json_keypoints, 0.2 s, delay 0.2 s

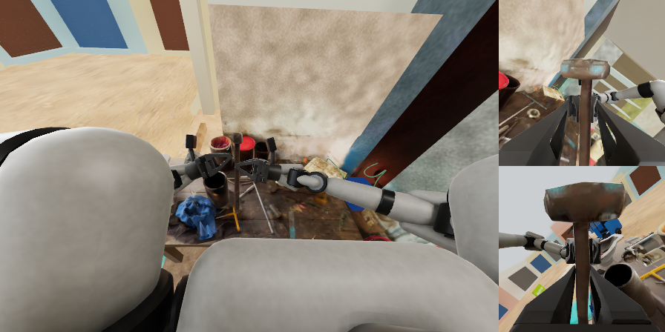R 397 90 261, 6 99 14, 78 4 -63, 23. L 417 124 282, 30 -91 27, -77 -7 63, 43. Base. Camera 65 62 614, 69 -1 -73, 1 -100 3
{"right": {"points": [389.5, -28.2, 244.3, 380.1, 89.5, 274.8, 413.4, 91.3, 247.9]}, "left": {"points": [381.1, 233.3, 249.8, 393.0, 121.4, 302.2, 441.8, 125.7, 262.1]}, "base": [0.0, 0.0, 0.000]}

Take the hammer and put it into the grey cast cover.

{"right": {"points": [389.4, -28.1, 244.1, 388.9, 90.0, 267.5, 404.5, 90.8, 254.9]}, "left": {"points": [385.2, 220.7, 251.9, 397.4, 108.8, 304.4, 446.8, 113.4, 263.5]}}
